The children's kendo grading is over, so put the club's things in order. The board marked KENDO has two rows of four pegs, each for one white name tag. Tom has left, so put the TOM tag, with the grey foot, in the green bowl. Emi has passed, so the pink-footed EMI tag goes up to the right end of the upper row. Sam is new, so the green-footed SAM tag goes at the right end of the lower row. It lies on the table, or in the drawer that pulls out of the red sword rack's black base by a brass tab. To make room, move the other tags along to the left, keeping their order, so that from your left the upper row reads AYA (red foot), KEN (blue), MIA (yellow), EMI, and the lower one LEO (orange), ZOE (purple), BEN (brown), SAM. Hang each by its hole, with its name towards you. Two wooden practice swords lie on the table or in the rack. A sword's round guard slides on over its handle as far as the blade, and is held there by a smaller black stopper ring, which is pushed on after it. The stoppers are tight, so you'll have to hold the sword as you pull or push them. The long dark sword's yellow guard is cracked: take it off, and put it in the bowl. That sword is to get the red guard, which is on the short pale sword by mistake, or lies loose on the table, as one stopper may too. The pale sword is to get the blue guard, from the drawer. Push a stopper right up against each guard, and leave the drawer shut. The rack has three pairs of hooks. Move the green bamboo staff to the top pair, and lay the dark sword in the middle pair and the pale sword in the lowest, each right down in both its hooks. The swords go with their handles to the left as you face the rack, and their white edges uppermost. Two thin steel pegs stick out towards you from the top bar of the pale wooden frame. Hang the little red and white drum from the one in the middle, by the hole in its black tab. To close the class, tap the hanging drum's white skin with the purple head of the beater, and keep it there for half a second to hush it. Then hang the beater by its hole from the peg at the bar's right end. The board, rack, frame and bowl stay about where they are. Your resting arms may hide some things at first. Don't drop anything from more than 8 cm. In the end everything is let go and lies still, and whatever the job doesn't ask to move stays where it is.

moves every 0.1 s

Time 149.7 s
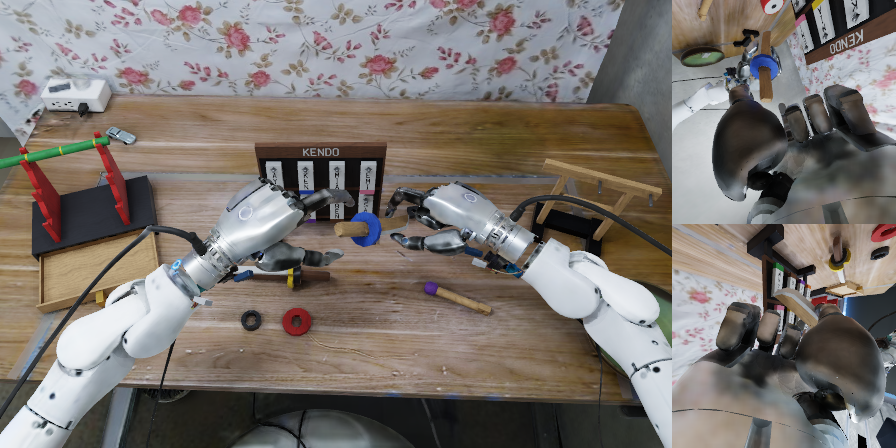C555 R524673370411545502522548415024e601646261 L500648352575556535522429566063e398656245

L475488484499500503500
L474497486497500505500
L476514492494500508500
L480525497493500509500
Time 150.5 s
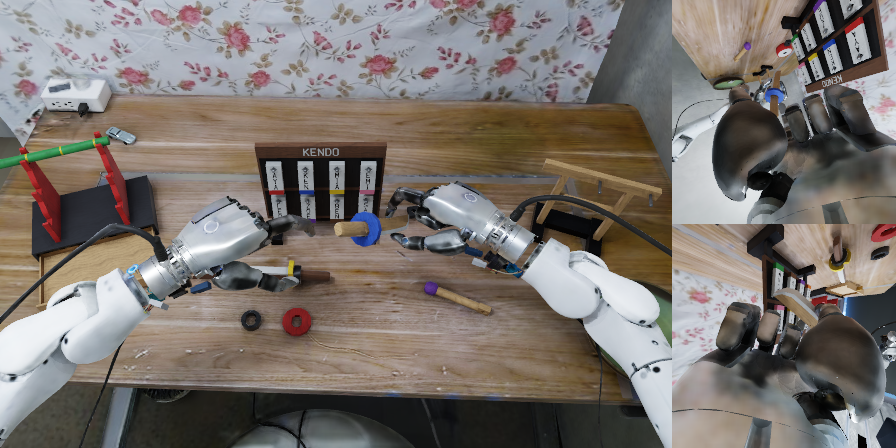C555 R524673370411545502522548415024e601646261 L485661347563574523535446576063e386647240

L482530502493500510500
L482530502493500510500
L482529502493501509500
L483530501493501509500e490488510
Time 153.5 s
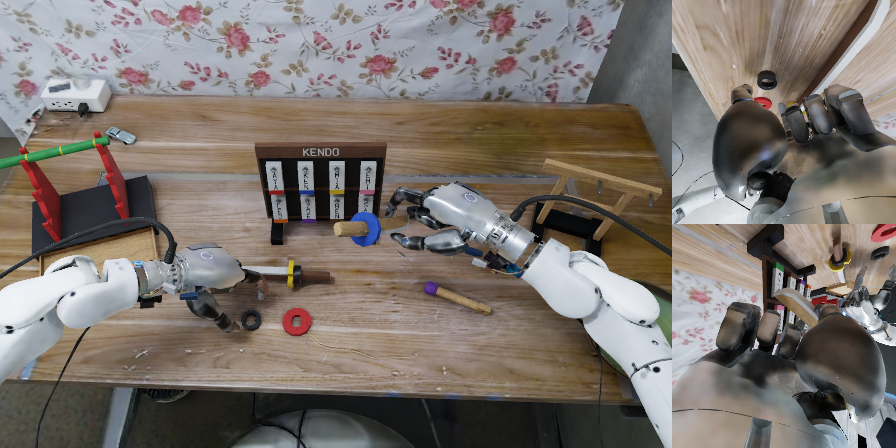C555 R524673370411545502522548415024e601646261 L460707348522597487551500586057e382640255

L502516499500499499500
L502509500
L501507499
L500508500
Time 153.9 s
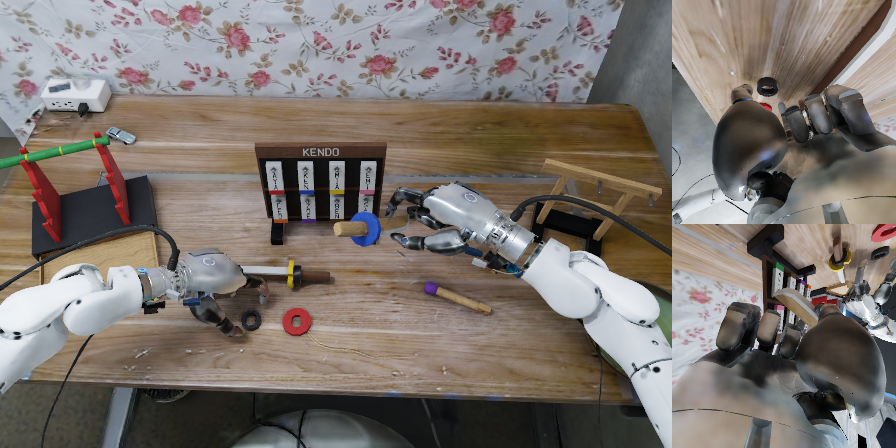C555 R524673370411545502522548415024e601646261 L460712348523597488550499587057e383642255

L501509500
L502507500499499500500
L502506500
L501507500
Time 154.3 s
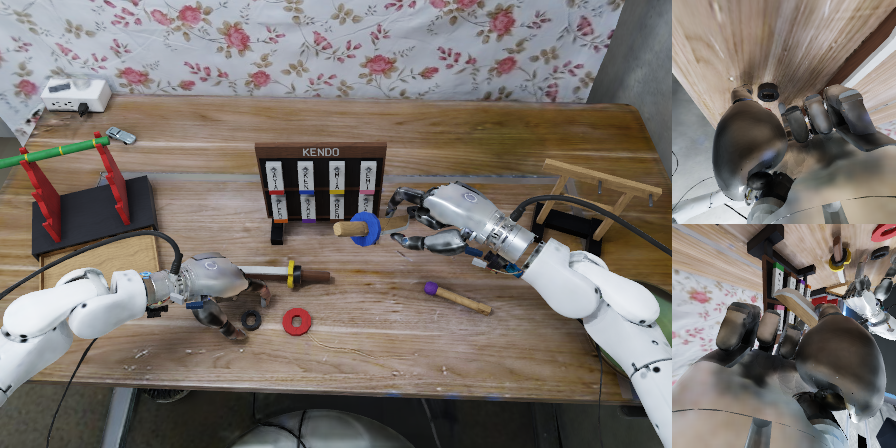C555 R524673370411545502522548415024e601646261 L460715348522597487549500587057e384643255

L500506500
L501502500501500500461
L501499500501500500461
L501499500500500499487
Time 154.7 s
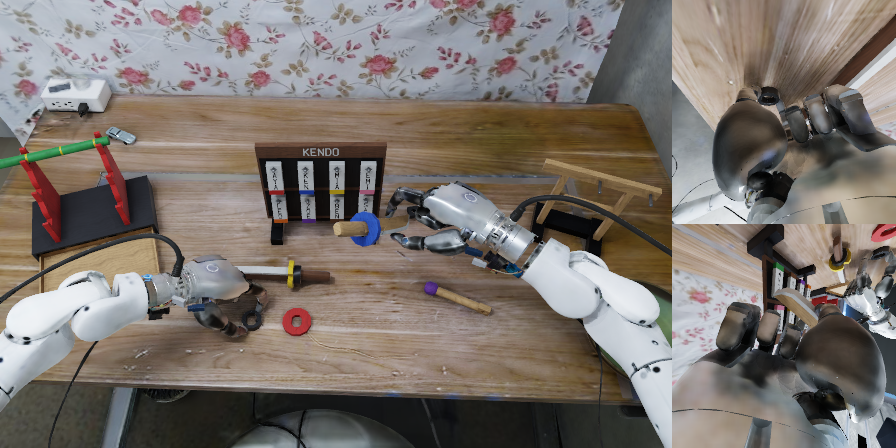C555 R524673370411545502522548415024e601646261 L461716348522597487549500587032e385644255

L500499500500500499488
L500499501500500500488
hold
hold
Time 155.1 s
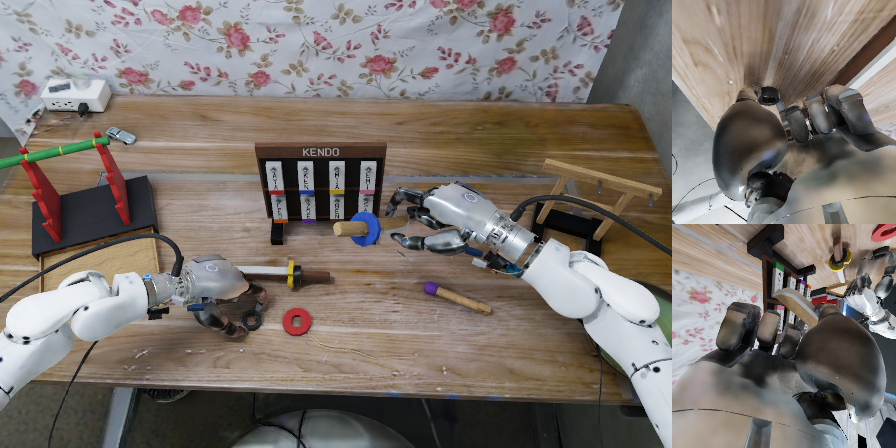C555 R524673370411545502522548415024e601646261 L461716348522597487549500587032e384643255

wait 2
L500485500
L500470500
L505456500504500496490
L509451498507500493490
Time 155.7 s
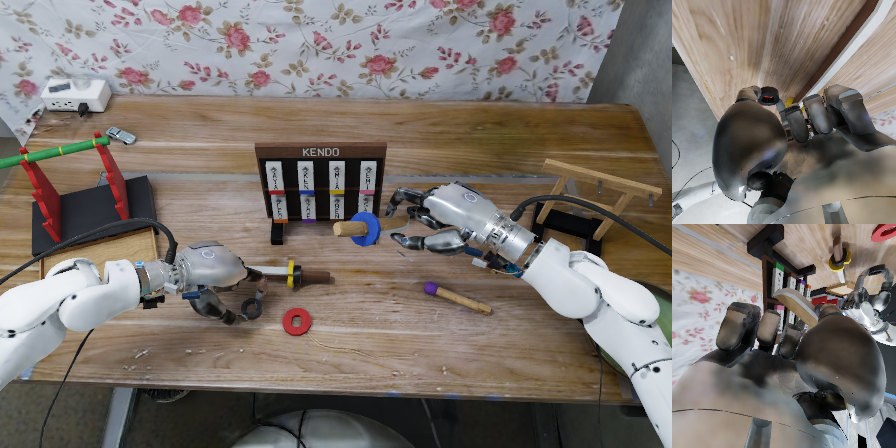C555 R524673370411545502522548415024e601646261 L462705348525596489549497587032e382641254

L516450494510500489490
L520449493511500487490
L523450491511500486490
L523449492512500486490
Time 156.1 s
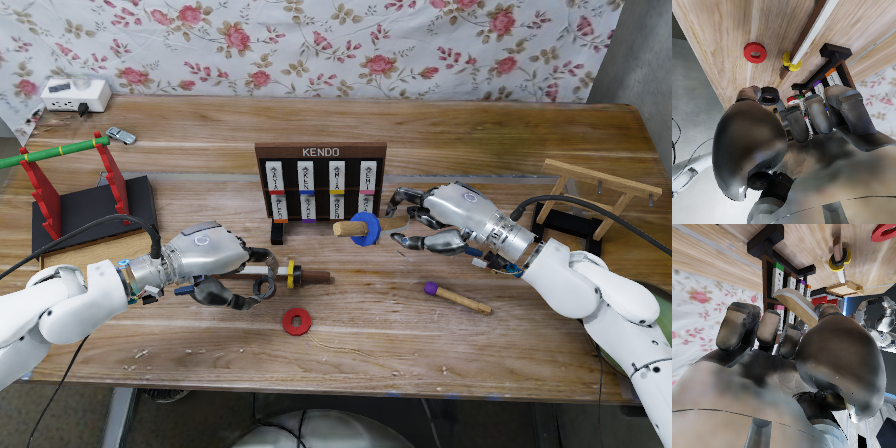C555 R524673370411545502522548415024e601646261 L470684347541591504547475585032e379639246

L523449493512500485490
L524449493512500485490
L524449493512500485490
L525448493513500485490e507509488
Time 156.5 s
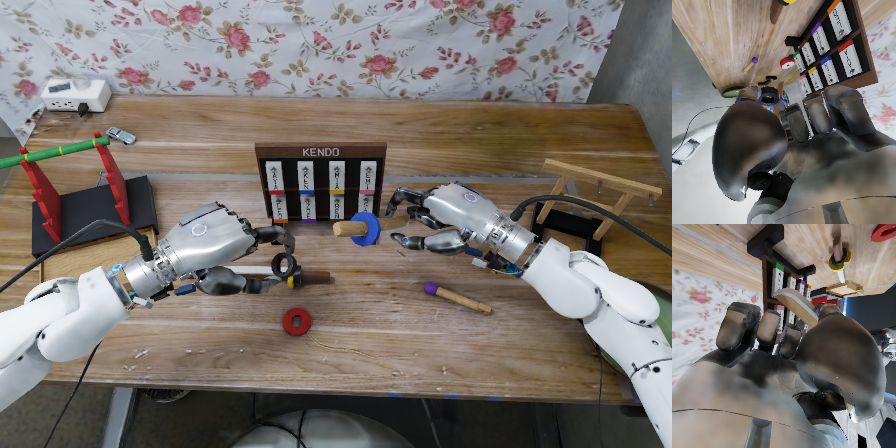C555 R524673370411545502522548415024e601646261 L480662345559579519539451578032e381642240

L525448494512499485490e509511491
L525449493512500485490
L518469496508500490490
L511489500503500495490
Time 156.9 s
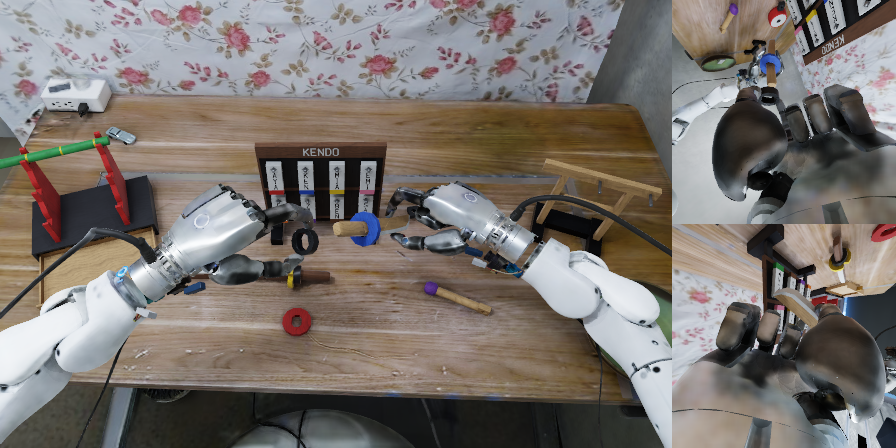C555 R524673370411545502522548415024e601646261 L489644343572562531528433569032e385646238

L508497503501500497490
L507497503502500497490
L507498503
L506498502501500498490
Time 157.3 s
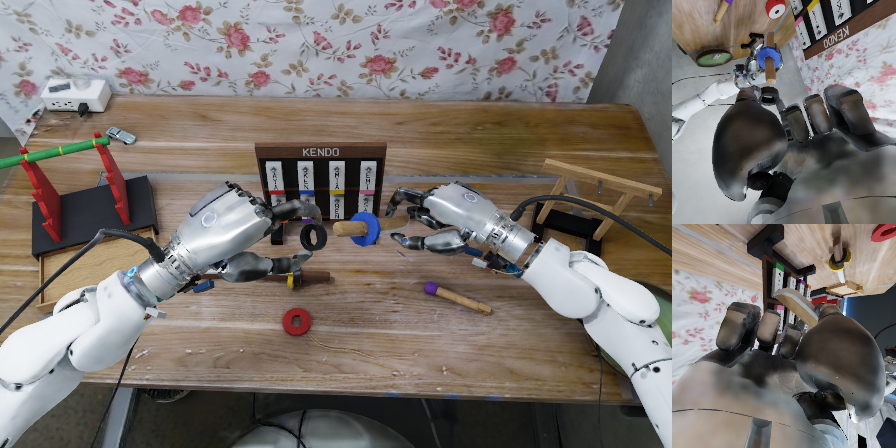C555 R524673370411545502522548415024e601646261 L492643344574559533526430567032e387648239

L503499502
hold
hold
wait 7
L502501502
